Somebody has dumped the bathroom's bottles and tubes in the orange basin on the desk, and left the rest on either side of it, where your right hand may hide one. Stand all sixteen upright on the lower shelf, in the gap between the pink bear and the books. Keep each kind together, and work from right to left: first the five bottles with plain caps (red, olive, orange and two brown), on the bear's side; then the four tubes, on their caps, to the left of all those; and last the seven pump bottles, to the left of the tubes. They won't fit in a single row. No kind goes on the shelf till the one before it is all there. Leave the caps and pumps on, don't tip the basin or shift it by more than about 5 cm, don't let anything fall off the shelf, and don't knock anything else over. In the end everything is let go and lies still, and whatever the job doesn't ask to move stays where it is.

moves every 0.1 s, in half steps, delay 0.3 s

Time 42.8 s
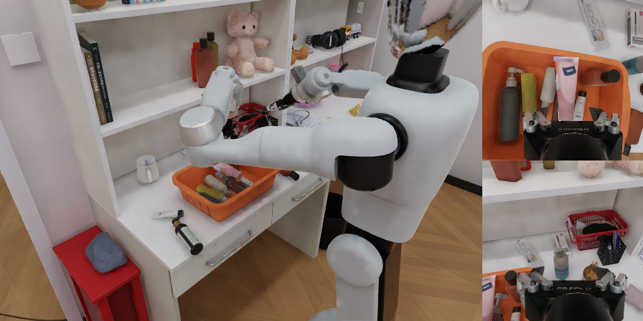C533 R533650571457567560583503556089e655611540 L487668524500597526559479578076e476596415

R532552480485504489500
R536566476482504487500
R524542489491502492500
R525542488491502492500e506486503
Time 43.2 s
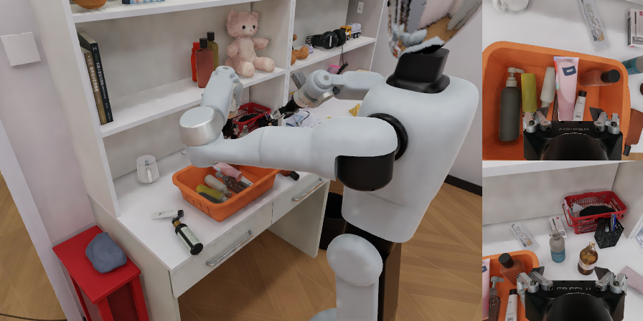C533 R538659567463575554584502554089e657610540 L487668524500597526559479578076e476596415

R532554480485504489500e506486503
R536560479482506487500
R521536489491504492500
R521538489491502492500
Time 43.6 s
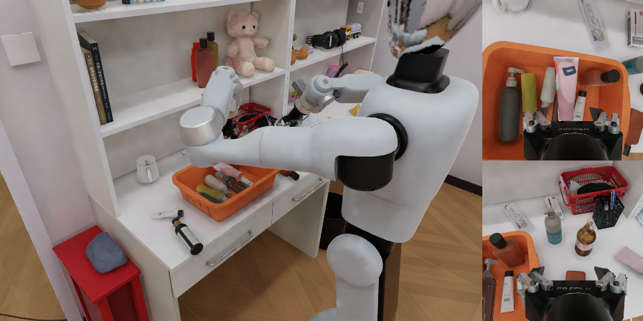C533 R544669562469582548585501553089e658609540 L487668524500597526559479578076e476596415

R525546482487502491500
R527548482487504491500
R517530491493502493500
R514524491494502495500e497486506
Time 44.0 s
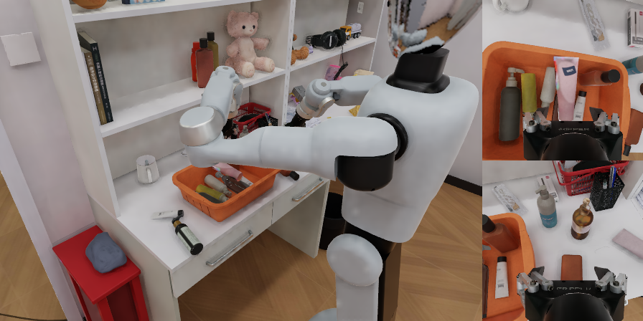C533 R549678559475588541586500551089e658609540 L487668524500597526559479578076e476596415

R512524490494502495500e497484506
R514520494496502496500
R511518497496502496500
R508512497
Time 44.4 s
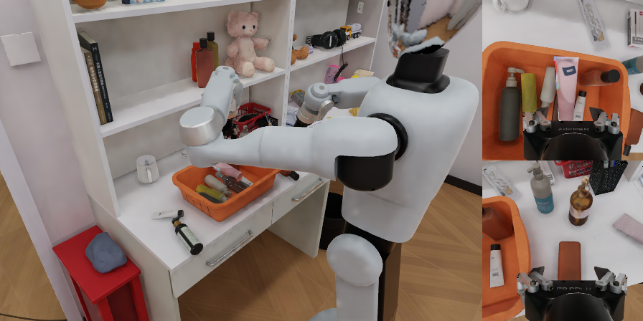C533 R552683556479591537587499550089e658608540 L487668524500597526559479578076e476596415

R508512497497502497500
R507514493
R508516494496500496500
R508516494496500496500e496488504
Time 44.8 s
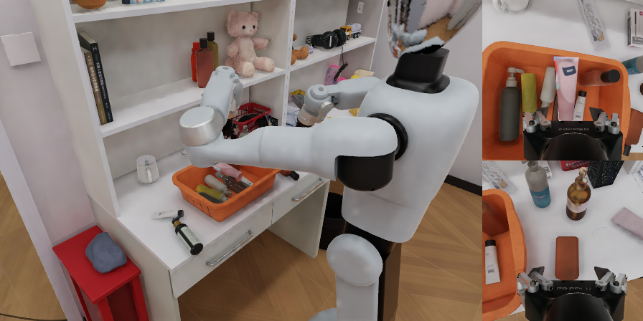C533 R553685556481592535587499549089e658607540 L487668524500597526559479578076e476596415

R506512497e497486506
R504504501
hold
hold
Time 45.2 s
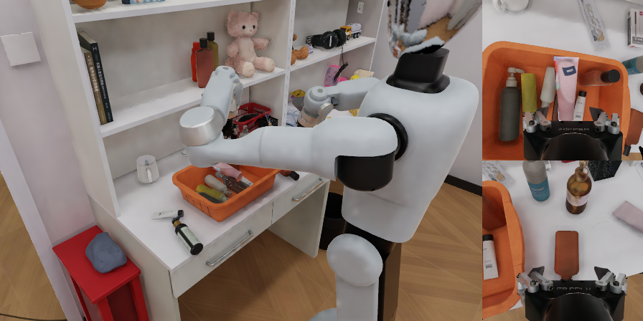C533 R555688554483593533587499549089e658607541 L487668524500597526559479578076e476596415

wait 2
R492528509500502500491
R484556515499502501491
R488562508499500499493
R492562512
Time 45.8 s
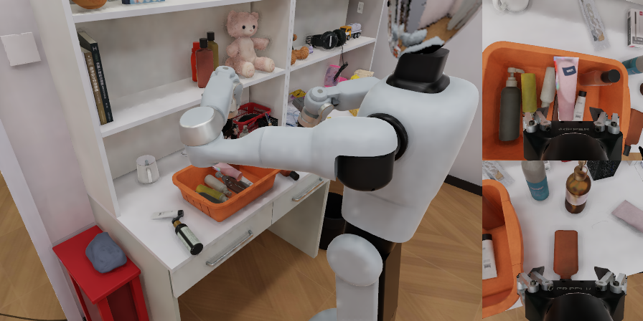C533 R554689556483593534588499548088e657607541 L487668524500597526559479578076e476596415

R488566516
R492564517
R495552514
R495542512
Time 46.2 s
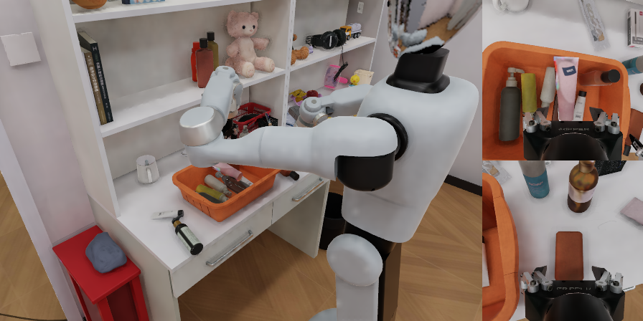C533 R551702559482593533587499549081e654611541 L487668524500597526559479578076e476596415

R495536509
R496532507
R496528504
R499518501499500499460
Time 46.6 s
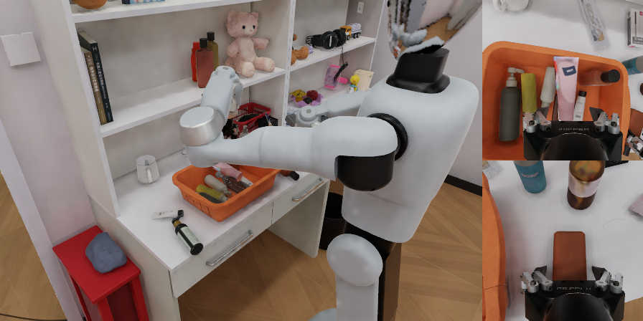C533 R550710562483593533588499548081e651614541 L487668524500597526559479578076e476596415

R500508497499500499460
R500504497499500499468
R500502497499500501478
R500502497499500501478
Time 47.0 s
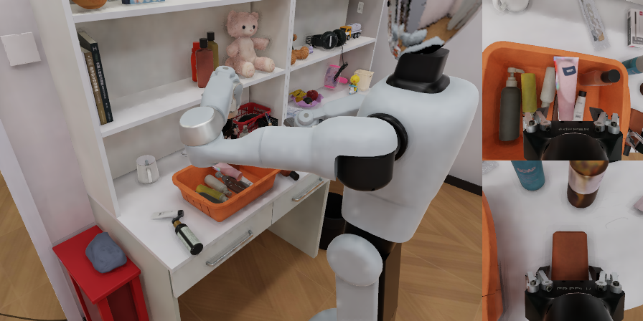C533 R549713563483593533588499548061e650616540 L487668524500597526559479578076e476596415

R501502496499500499478
R501492496
R501480496
R501456496
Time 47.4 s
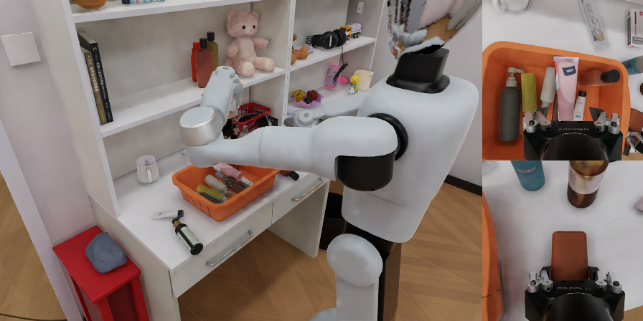C533 R549713563483593533588499548062e650615540 L487668524500597526559479578076e476596415

R499432501
R494412500
R496402499
R493434502
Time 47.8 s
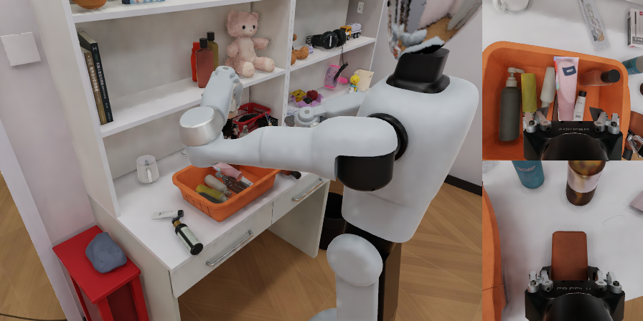C533 R551707561485594531588498548062e651613541 L487668524500597526559479578076e476596415

R492470506
R499494501
R499496501
R497496503
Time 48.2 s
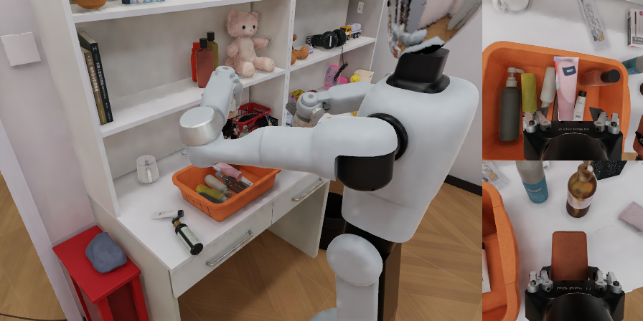C533 R550696560484593532588499548062e653609542 L487668524500597526559479578076e476596415

R497496503
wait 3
R495492506507490498490
R488486513514480497490
R484482512518472495490
R482480514520470493490
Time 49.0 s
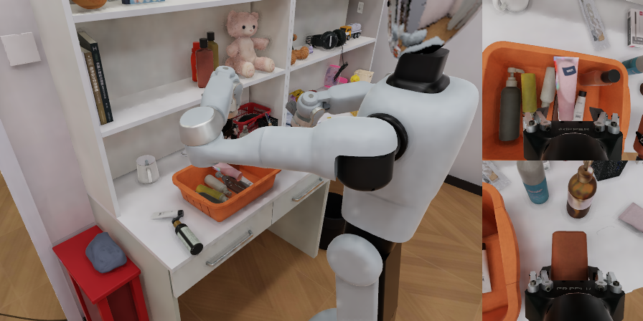C533 R550694562483593534586497550062e653609542 L487668524500597526559479578076e476596415

R479478511521468492490
R478476512521468492490e491476510
R479478511518468492490e491470510
R482476516519468491490
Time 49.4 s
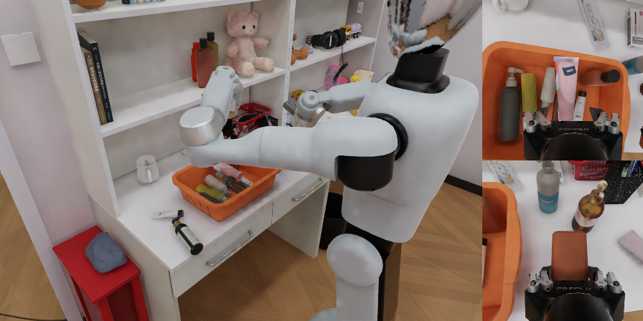C533 R547690566480588544574484566062e652607543 L487668524500597526559479578076e476596415

R484476518521470489490
R482476514519470491490
R481474512519470491490e489442515
R485472516521470489490
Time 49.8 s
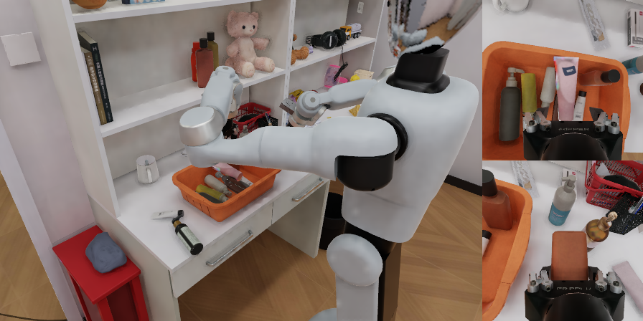C533 R542684570474582551556469577062e650602544 L487668524500597526559479578076e476596415

R484468521522468490490
R485470519521468489490
R488472519522470488490
R484468518522470488490
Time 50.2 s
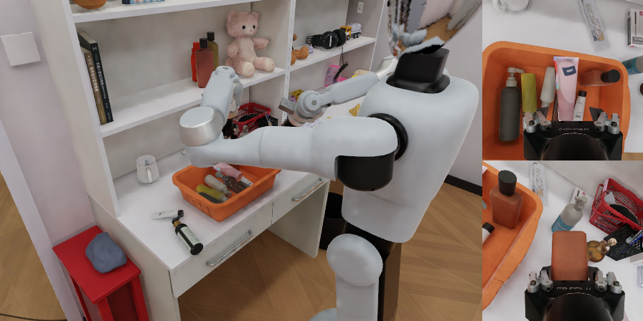C533 R537679573467576556535455582062e648592547 L487668524500597526559479578076e476596415

R484468515521470486490
R485466516522470488490
R485464516521470486490
R489468515519472485490e477430493
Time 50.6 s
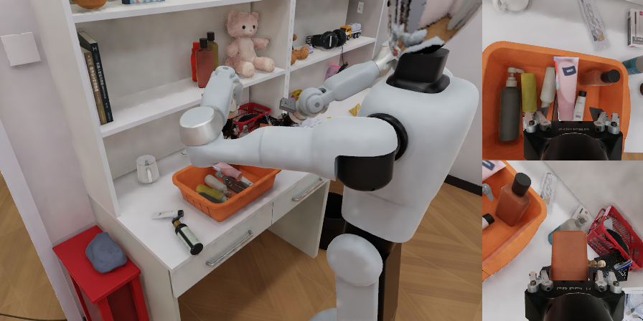C533 R534672577460570559512440579062e645578548 L487668524500597526559479578076e476596415

R485460519522472485490e476430491
R487460518523472483490
R487460518523472483490
R488462516522474482490
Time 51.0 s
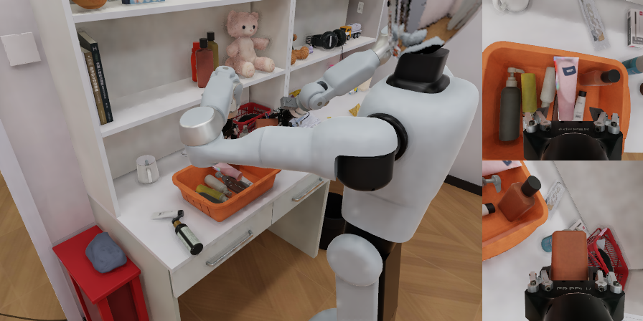C533 R531665579454566560489429570062e641565546 L487668524500597526559479578076e476596415

R489460515522476482490e459416476
R488456516522474482490e450406468
R489454517523474481490
R491456519523476481490
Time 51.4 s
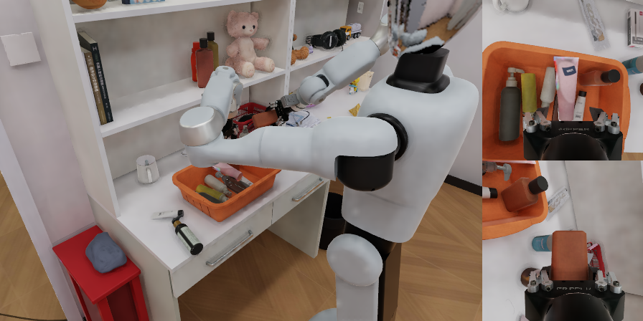C533 R527658581450563560468422554062e637553543 L487668524500597526559479578076e476596415

R488456516526478480490e446422456
R487454515526478480490e435418449
R488452513527476479490
R489454515527478479490
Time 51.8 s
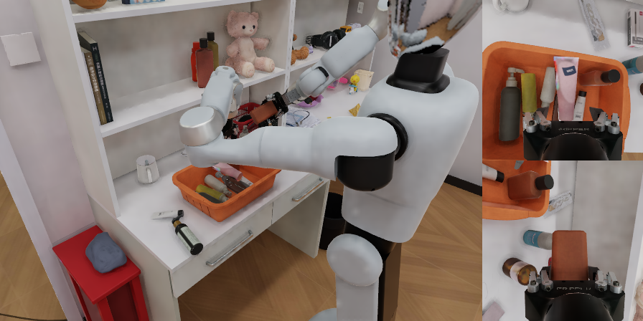C533 R525649583447560560449421534062e628538537 L487668524500597526559479578076e476596415

R489456512525480479490e445442444
R488456510526480480490e440442438
R489452515530482479490
R489454512527482479490
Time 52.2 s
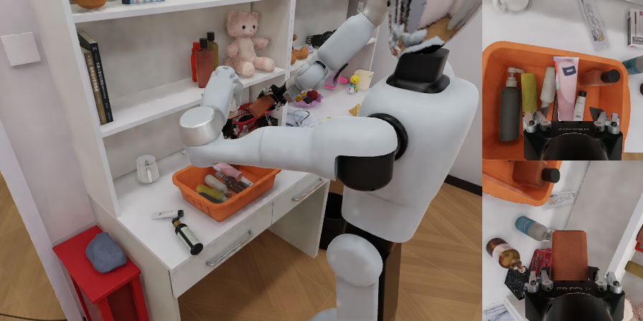C533 R522641584445557561434426510062e618525527 L487668524500597526559479578076e476596415

R488454510527482479490
R486452512529482480490
R486454512529482480490
R486454512529482480490
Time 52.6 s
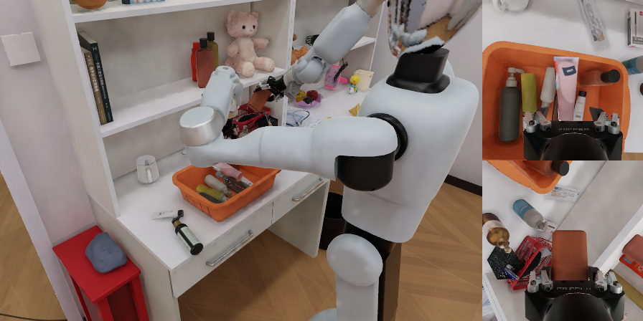C533 R519632585445554564424437486062e608517516 L487668524500597526559479578076e476596415

R486454512530484479490e490486475
R485452513530484479490e499490483
R481452512528484485490
R479452514529484483490
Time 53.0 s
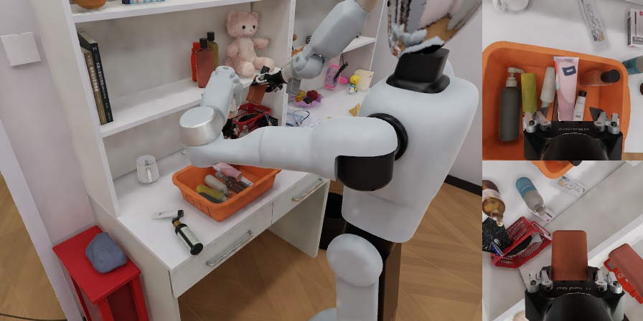C533 R516624586444549566418455464062e602512507 L487668524500597526559479578076e476596415

R478454518532484480490e489494482
R474452522532484480490e498498493
R466452531528486485490
R461452537527486482490
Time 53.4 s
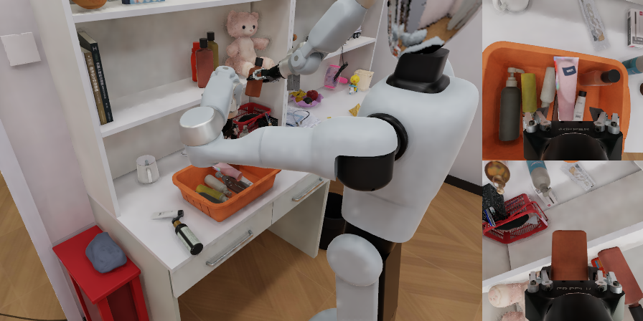C533 R512616587441544568419477445062e599510502 L487668524500597526559479578075e476596415

R456466552521492486490e485516519
R453480560513496495490e500528551
R452488565506498500490
R471492541
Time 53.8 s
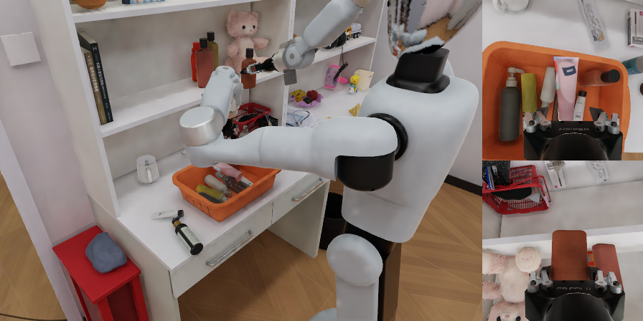C533 R504608593439539569424497435062e596511502 L487668524500597526559479578075e476596415

R468490541e509528546
R460496550e510540560
R453494566
R467492545
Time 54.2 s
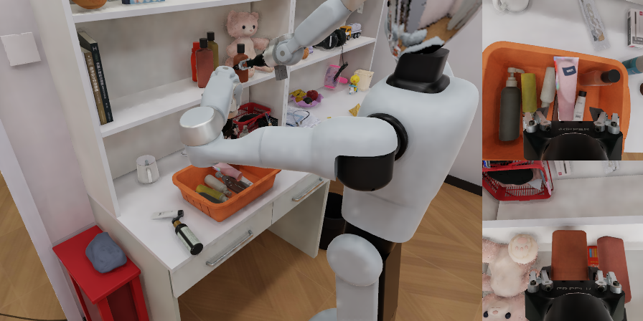C533 R496608602439538569425500433062e595517509 L487668524500597526559479578075e476596415

R467496543e495536536
R460504550e492548544
R464504551
R470502545
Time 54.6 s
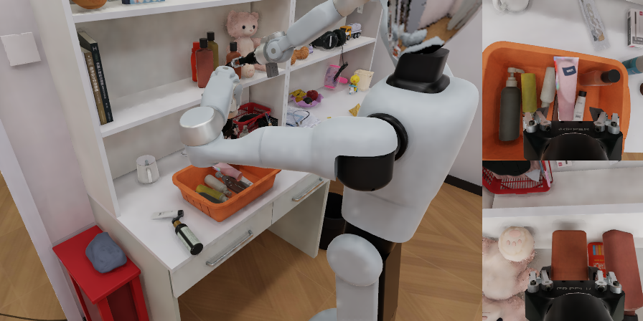C533 R489608611439538569425500434062e594524517 L487668524500597526559479578075e476596415

R471502538
R476502529e494532524
R480500525e501530525
R487502523
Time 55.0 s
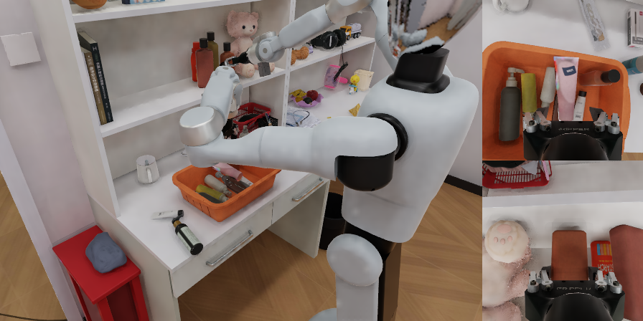C533 R483610619439538569425499434062e592531523 L487668524500597526559479578075e476596415

R488502522
R492498515
R493500510
R492504509e503518514
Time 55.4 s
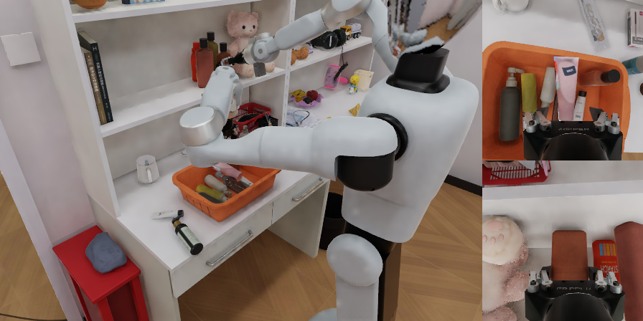C533 R479611623439538569425499434062e591536527 L487668524500597526559479578075e476596415

R492508509e504520517
R498508509
R500510506
R502510504
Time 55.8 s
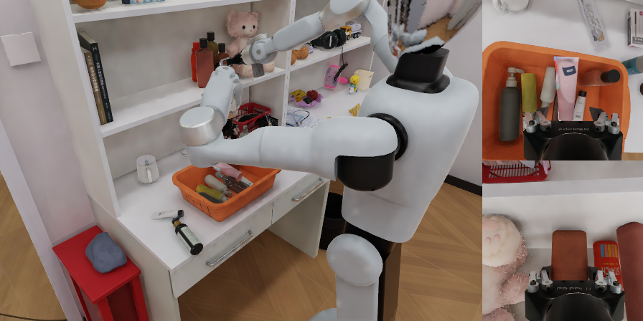C533 R478612624439538569425499434062e590538528 L487668524500597526559479578075e476596415

R503510503
R503510503
R503510503
R503510503
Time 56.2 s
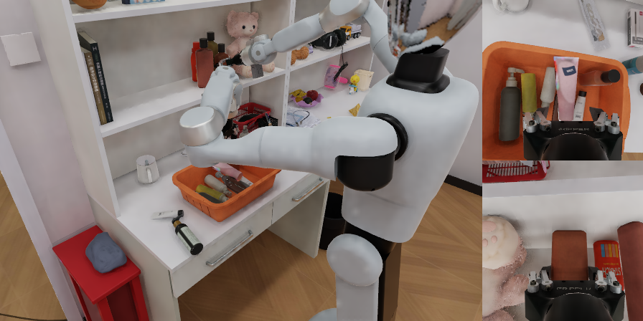C533 R477612625438537570425499434062e590539529 L487668524500597526559479578075e476596415

R503510503
R504508501
R503508500
R503508500
R503508500499502499526 L488488475499500510500
R503508500499502499526 L474476452498498517500
R500504500500500500521 L477472452499498516500
R511484483501500501506 L481472453499500516500
R527478465 L478468444498498517500
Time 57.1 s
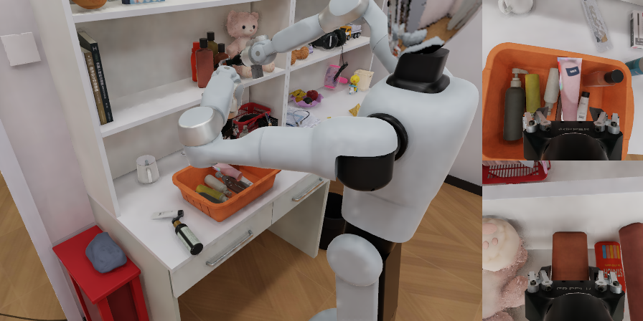C533 R478615625440538570424499435081e591539529 L484666519494597525559483579075e475595412

R527482468e541474502 L482472457498498514500
R534486463e548474503 L490480469499500510500
R542484451 L492486471499500510500e490464478
R540478444 L486484468499498510500e492458476
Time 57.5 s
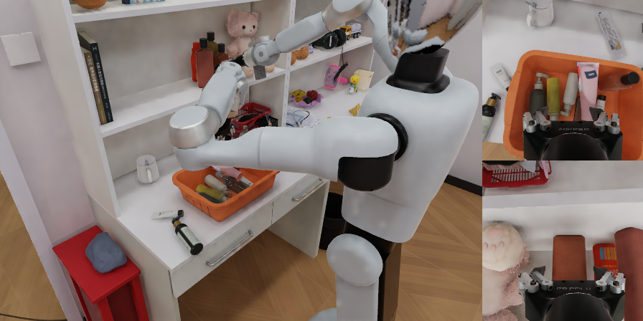C533 R482612620439537570424500435086e594535528 L479660510483596524559490580075e472590404

R543480444 L492484476499500507500
R547482445 L493490480
R547482445 L493490480499500504500
R544488443 L495494487e498474493
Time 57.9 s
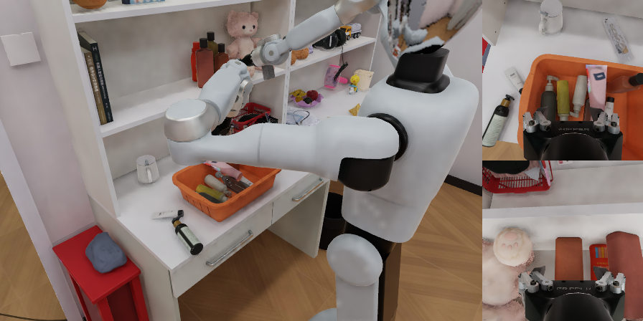C533 R490609610439538570424499435086e603529527 L477657505478595523559494581075e470585400

R542494439499498499500e552478491 L501498496e499472499
R541498440e549482493
R527518444496496499500
R514538443494494495500
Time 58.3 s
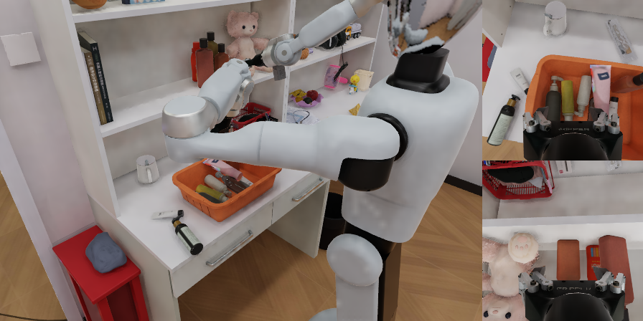C533 R500608599440538570424500435086e611523524 L476655503476594523559496581075e470582399

R513550447493496493500
R509548451493496493500 Le500484500
R505554450493494493500 Le501482501
R503558452493494493500
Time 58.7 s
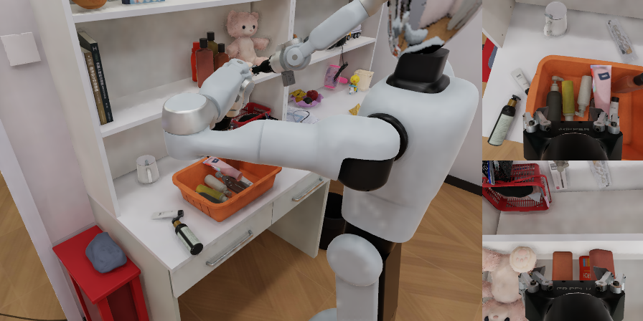C533 R504614588439543567426499433086e616522523 L477656503476594523559496581075e470581399

R499560453494494492500
R498558455494494492500e485522519
R498558455493494493500e488526522
R499562456491496495500
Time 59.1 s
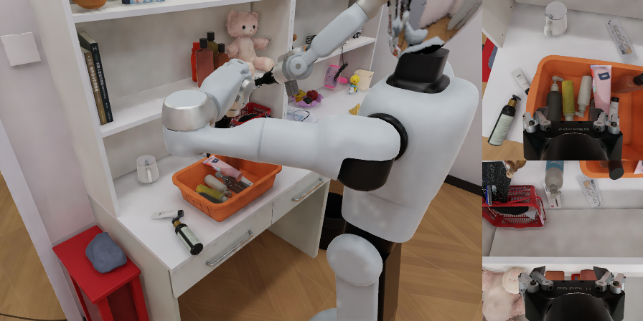C533 R505626579439549562429500430086e613524525 L477656503476594523559496581075e470579399

R498562458493496493500
R498562458494494492500
R497560459494494492500
R495562458493494493500e480532519
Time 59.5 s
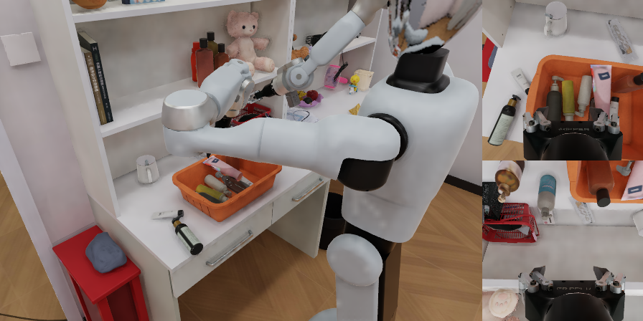C533 R505638570439555557431500427086e610528528 L476656502476594523559496581075e470579399

R495560458493494493500e483536522
R498562460491494492500 Le501488501
R497562459493494493500 Le501488501
R495560461493494493500
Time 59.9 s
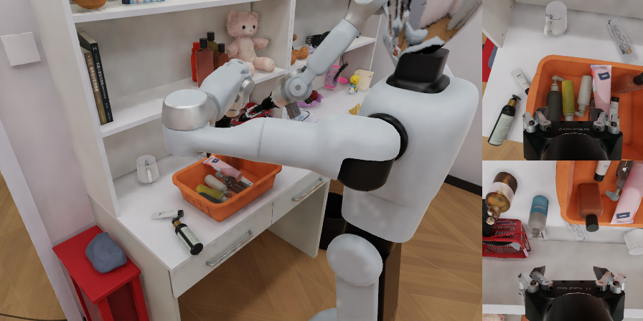C533 R505651562440561552435500424086e604533530 L476656502476594523559496581075e470579399

R494558462493494493500
R493548469494496495500
R495540473496498496500e487532515
R495522485e498526514
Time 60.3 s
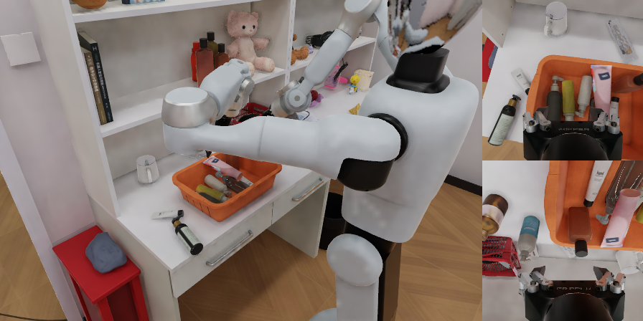C533 R505664554442567546438499422086e599539533 L476656502476594523559496581075e470578398

R497518489499498499500
R495518490499498499500
R497518489
R495514490499498499500
